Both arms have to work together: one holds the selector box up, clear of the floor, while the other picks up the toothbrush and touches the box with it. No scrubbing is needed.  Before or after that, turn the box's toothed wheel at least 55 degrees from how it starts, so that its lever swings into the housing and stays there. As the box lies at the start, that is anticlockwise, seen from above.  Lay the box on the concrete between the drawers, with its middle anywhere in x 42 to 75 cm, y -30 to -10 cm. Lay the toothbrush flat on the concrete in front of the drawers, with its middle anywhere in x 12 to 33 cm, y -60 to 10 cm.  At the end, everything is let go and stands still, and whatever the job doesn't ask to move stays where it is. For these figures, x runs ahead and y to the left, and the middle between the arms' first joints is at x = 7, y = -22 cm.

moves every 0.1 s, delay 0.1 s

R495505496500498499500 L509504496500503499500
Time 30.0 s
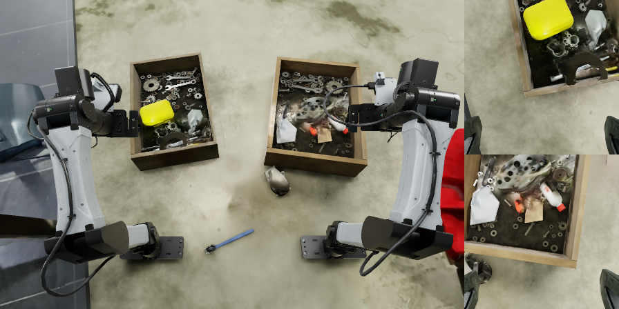C562 R591653355499586551600504496098 L419652355500588547600501497098

R490510492500496499500 L519509493500506499500
R480519483500491499500 L537517485501511499493
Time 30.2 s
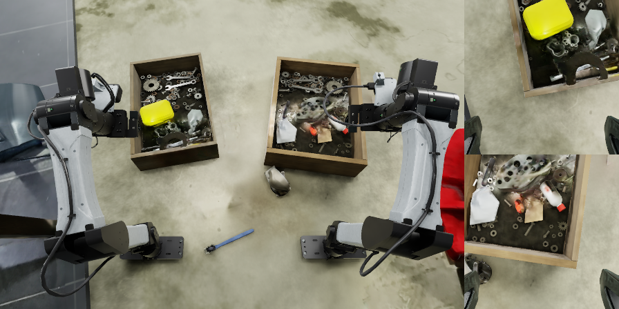C562 R591655354498587549600504496098 L420654354501589545600501495098

R472523477501488499500 L551519479503515499493
R466527472502484499500 L559521475505516499491
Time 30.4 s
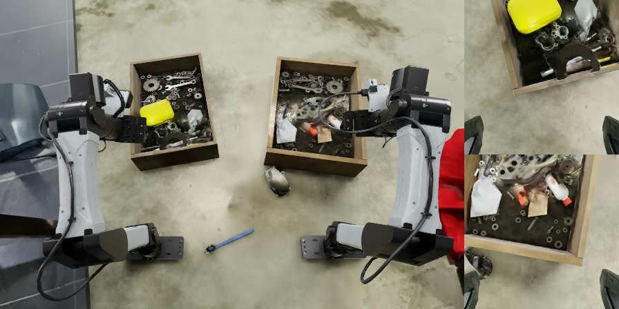C562 R586660351495588548600504502098 L429659351506590544599500485092

R463530471502483499500 L560521476506516499494
R462533473502482499500 L559524478506515499491
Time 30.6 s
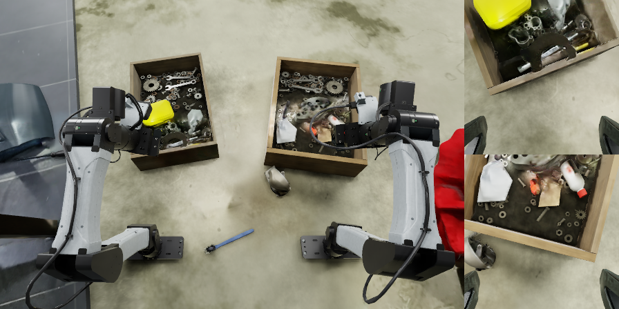C562 R580665345492588547599504511098 L440663346513589544596500472087

R461536475502482500500 L558525479505514498494
R463538477502483500500 L555527478505514498492
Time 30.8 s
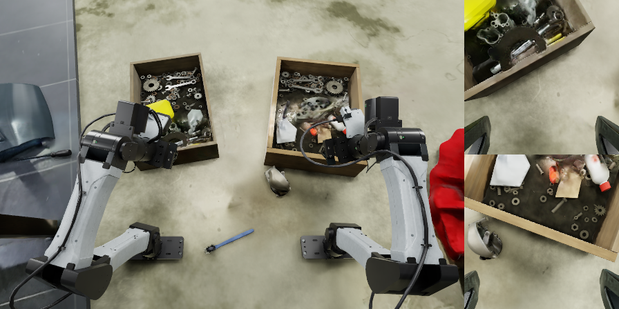C562 R573672341486588545597504522098 L451669341518589543592500460081

R464539479502484500500 L553527476505514497495
R465539481503486500500 L549529471506514497492
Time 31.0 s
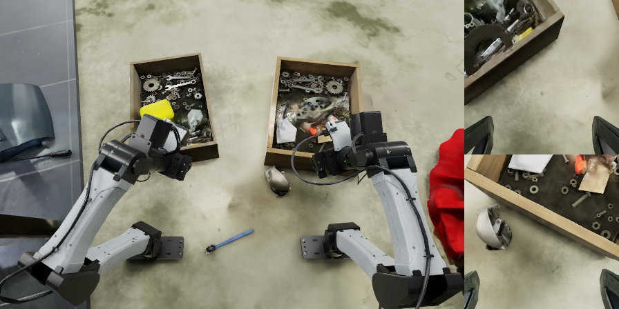C562 R567679336481588543594504533098 L461675335524588540586500449076

R465540483503487501500 L546529468506515496494
R468539486503489501500 L540531463505515496492
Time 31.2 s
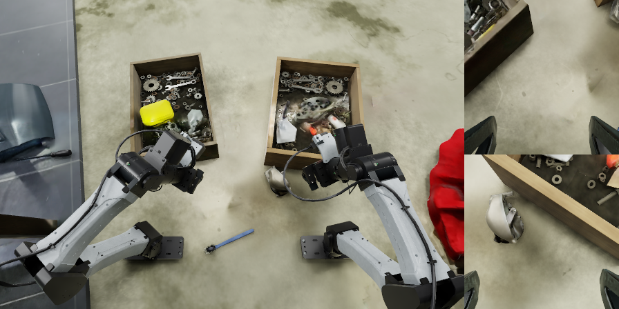C562 R560687332477589540590504543098 L469681328529588538579501438071

R470537489503490501500 L535531461505516495495
R474531493504492502500 L527533456504516495493
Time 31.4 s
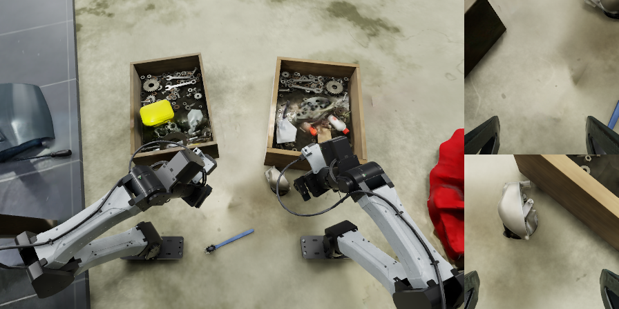C562 R555694329474589537586504550098 L475688320534588534570501429066

R477526495504494502500 L522533452504516495500
R482517498504497502500 L517533450503516495494
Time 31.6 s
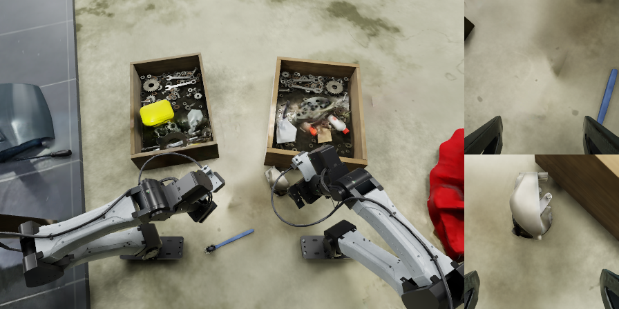C562 R551700327472589536583504555098 L479695311538587530560501420062

R486511500504498502500 L514533450503515495500
R492505503503500502500 L511529457502512495500
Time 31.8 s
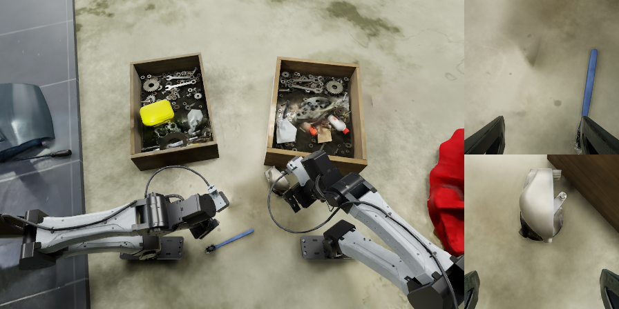C562 R548702326470588536581503558098 L481701301542587525549502413059

R497502503503502502500 L510524463502509495500
R499499502 L510515475502505494500
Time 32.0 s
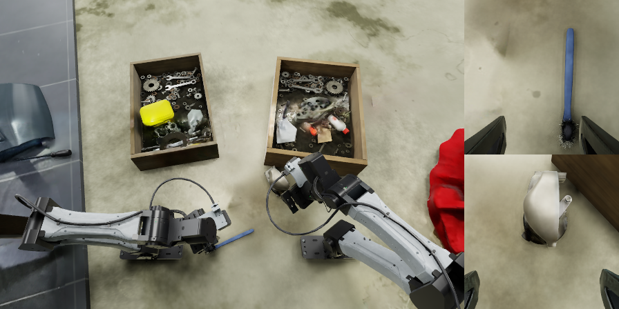C562 R548703327470588537581504558098 L482707293545587521539502408059

R500500501 L509510483502502495500
L507504494501499496500
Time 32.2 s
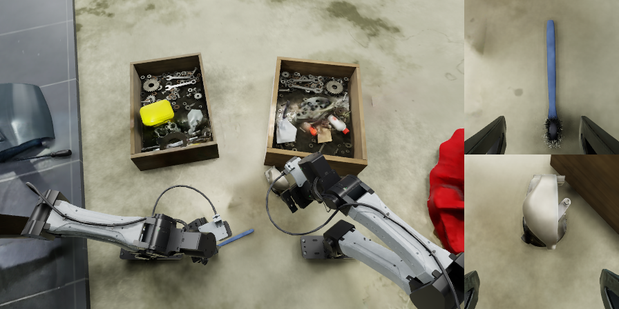C562 R548703327469587538582504557098 L483709289547586519535501406059

L505501501501497497500
L502499504501496497500
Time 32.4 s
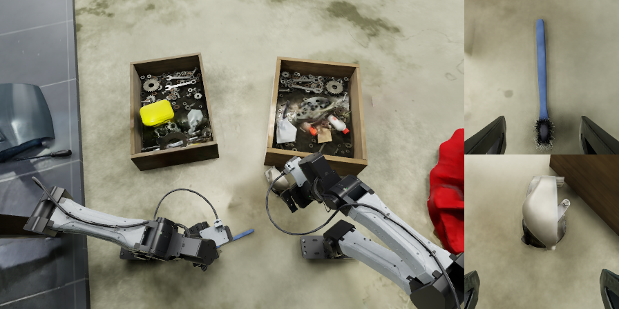C562 R548703327470587539582503557098 L484709288549585518535500406059

L500500505502497499500
L499501505502497500500
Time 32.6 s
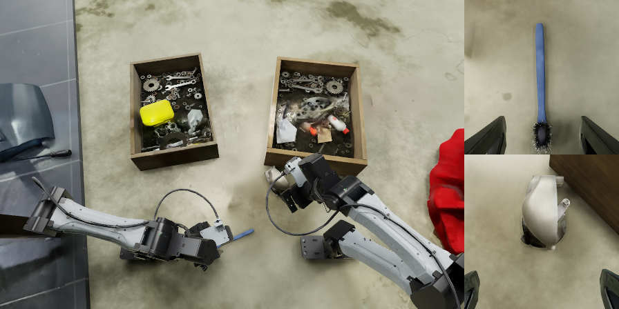C562 R548703327470587539582503557098 L484709288549585519536500407059

L499500505
L499500503
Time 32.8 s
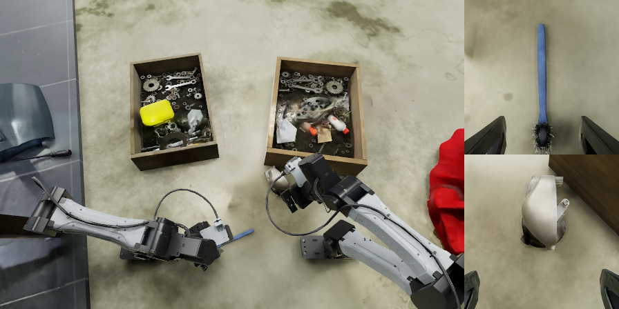C562 R548703327470587539582503556098 L484709288549585520537500407059

L499500502
L499501501
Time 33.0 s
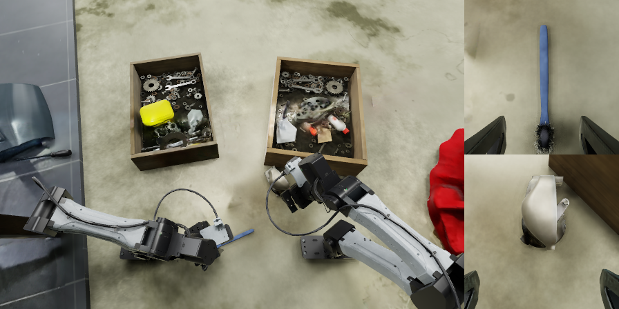C562 R548703327470587539582503556098 L484709289549584521538501407059

hold
hold
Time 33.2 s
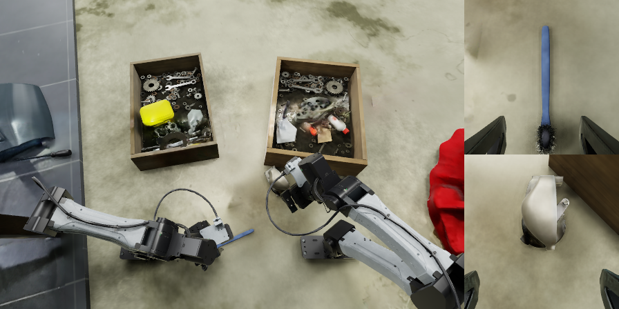C562 R548703327470587539582503556098 L484709289549584521538501408059

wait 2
R496506504498499498500 L500502500500500499495
R493511509497499497500 L500503501500500499495
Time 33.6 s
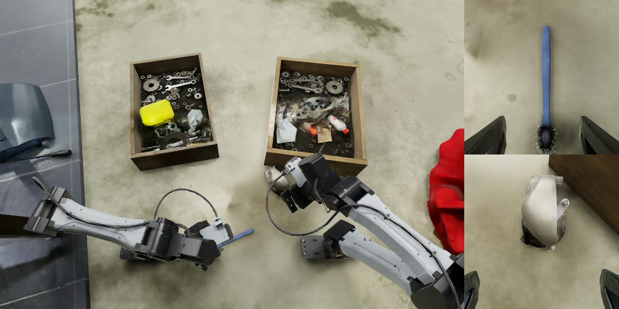C562 R548703327470587539582503557098 L484709289549584522538501408057

R486522517495498496495 L502505501501500497495
R482531524493498495495 L506504500501501495500
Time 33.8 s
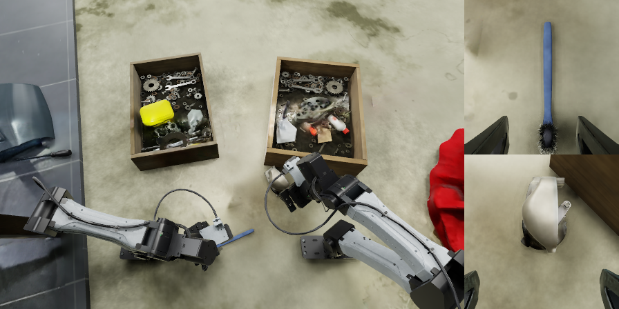C562 R546706329472589536582503557097 L483711289548585522539502408053

R480533525495498496500 L509505500502501493494
R480531525497498497500 L512505500502501492500
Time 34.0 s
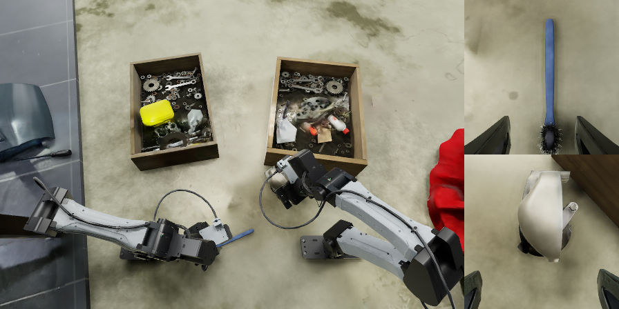C562 R544714331477593528582503557094 L483713290549584523539502408050

R483521522 L514505500502501491493
R486518518501498501500 L516505501503501490500
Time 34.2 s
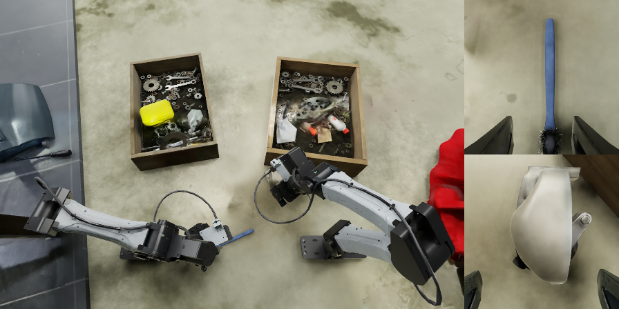C562 R542719334478594527582503557094 L484715290551583524539502408046

R489514514 L516506500503501490495
R492514510 L516505500503501490500
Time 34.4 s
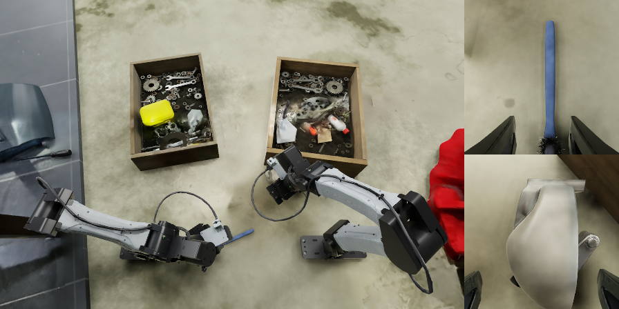C562 R540721337478593528582503557094 L485717290553581525539502408042

R496510505501499500481 L515503500502501491500
R498506502500499500481 L515501500502501491500
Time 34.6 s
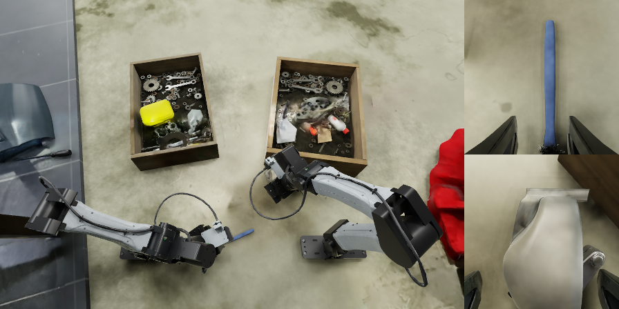C562 R540723338477593528582503557085 L486719291555579526539502408041

R499503501500499500464 L514500500502502492500
R500502501500499500474 L513500500502502493500
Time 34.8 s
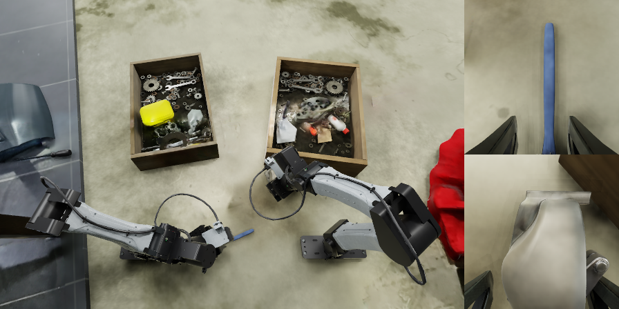C562 R539723338477593529582503557064 L487720291557577527540502408041

R500503499499499499460 L512500499502502493495
R500503498498499499460 L511501499502501494495
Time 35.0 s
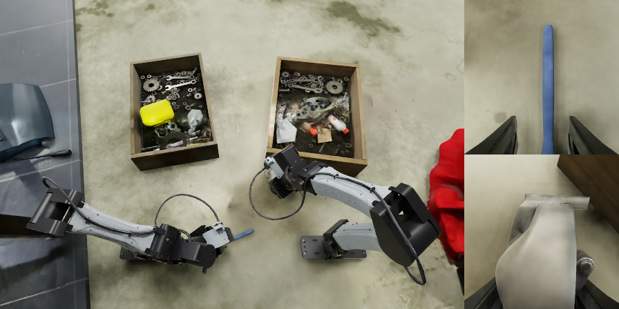C562 R538722338475592529582504558041 L488721291559576527539502408039

R504504499499499498460 L510502500501501494500
R504504498498499498460 L510502500501501495500
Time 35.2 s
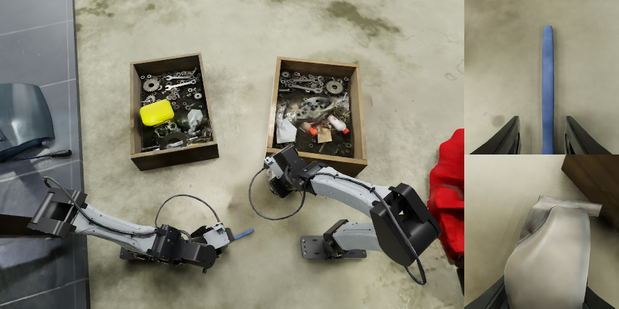C562 R538722338475592529581504558042 L488723291560575527539502408037

R504504498498500498460 L510501500501501495500
R503504497 L510501499501502495500
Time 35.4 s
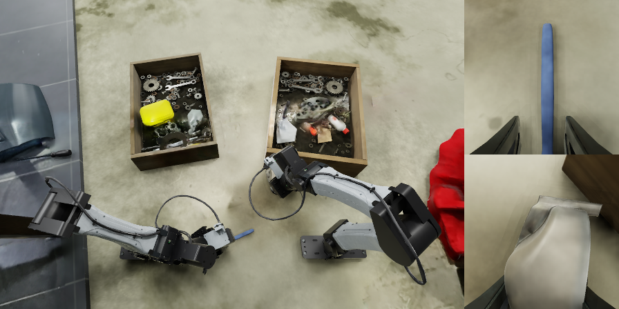C562 R538722338475592529581503558042 L489724291560575527539502408037

R502495495 L510501500501501495500
R502486493 L509501500501501495500
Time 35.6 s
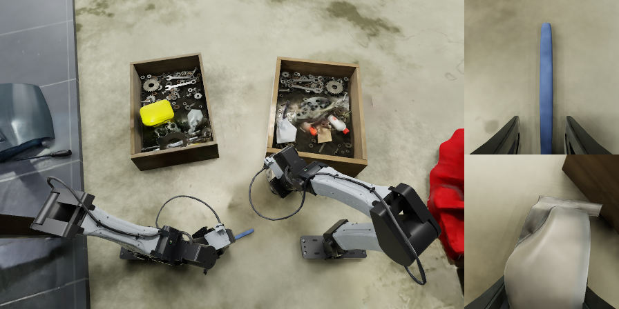C562 R538722338475592529581503558042 L489725291561574527539502408037

R501473488 L509499500501501495500
R499460484 L509498500501501495500
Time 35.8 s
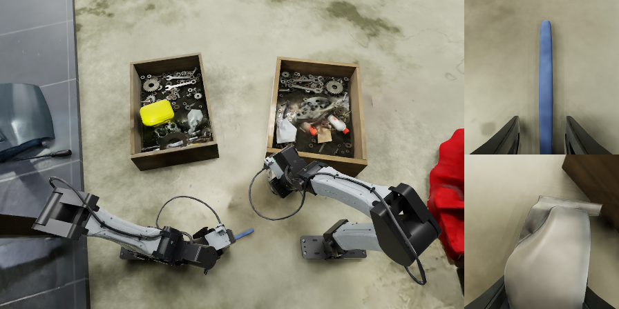C562 R540722336478594526581503559041 L490726291562574528539502408037

R496456486 L508496500501501496500
R491455496505501505490 L507496500501501497500
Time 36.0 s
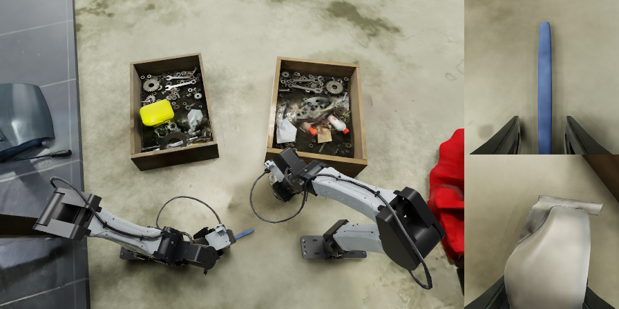C562 R541718331481596522580502560041 L490726291562573528539502408037

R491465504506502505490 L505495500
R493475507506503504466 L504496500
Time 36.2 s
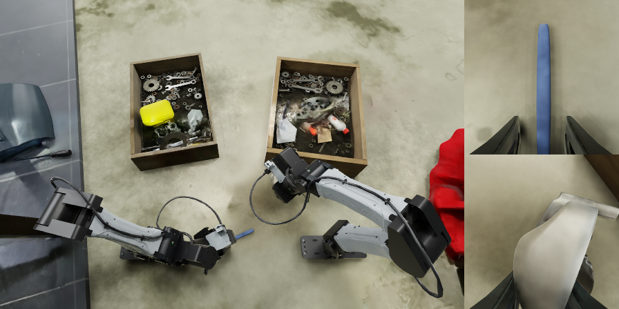C562 R539712332478594527580502559000 L491726291563573528539501408037

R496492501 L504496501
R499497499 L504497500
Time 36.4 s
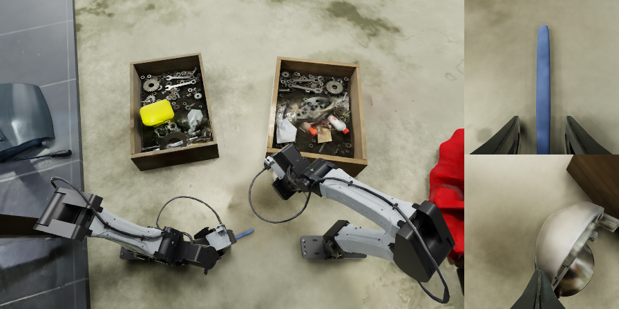C562 R539711333478593528580501559000 L491726291563572528538502408037

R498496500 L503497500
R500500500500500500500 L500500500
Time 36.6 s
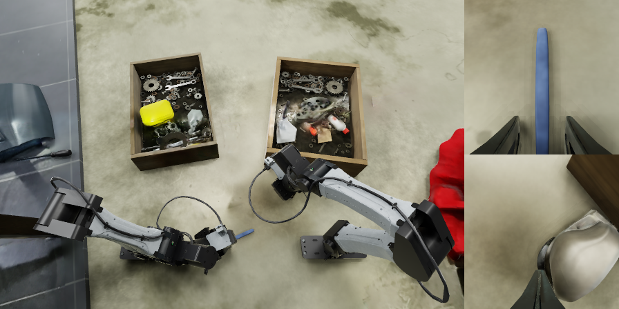C562 R539711333478594528581501559000 L491726291564572527538502407037

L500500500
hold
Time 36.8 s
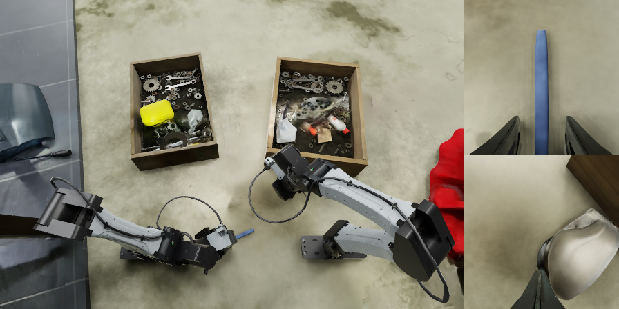C562 R539711333478594527581501559000 L492725291564571528538502407037

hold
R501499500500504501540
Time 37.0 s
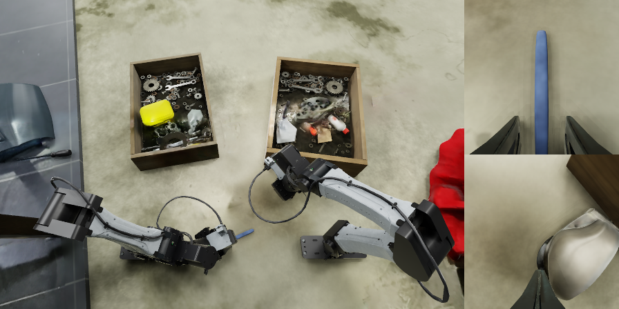C562 R539711333478594527581501559000 L492725291564571528538502407037

R502498500500508502540
R505497500501515503540
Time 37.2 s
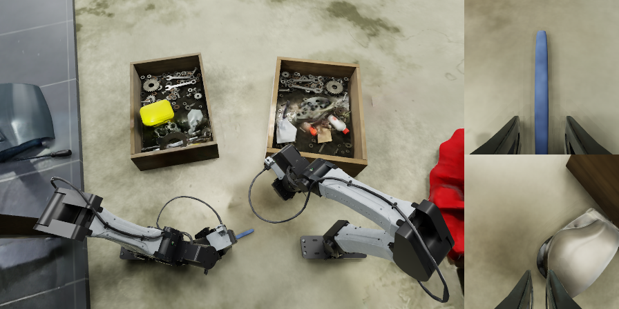C562 R539711333479594528582502557038 L492725291564571528538502407037

R507496500502521503540
R509494500503527503540
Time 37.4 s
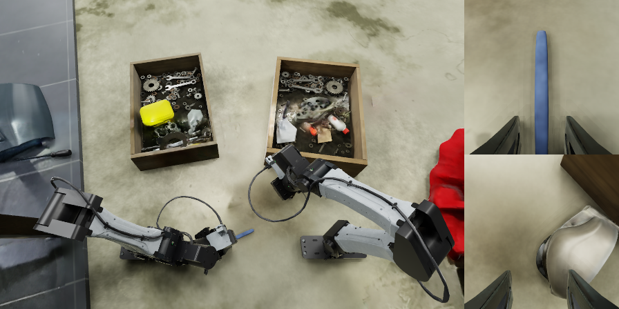C562 R540711332480593530586502551064 L492725291564571528538502407037

R511493500504530503528
R513495501504533502512
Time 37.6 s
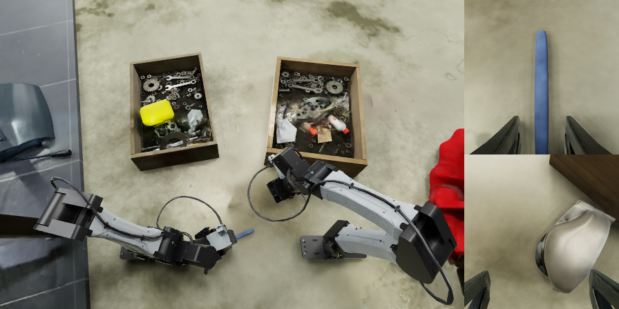C562 R540710332483593534592502539088 L492725291564571528538502407037

R514496502505534502500
R514507507504532501500
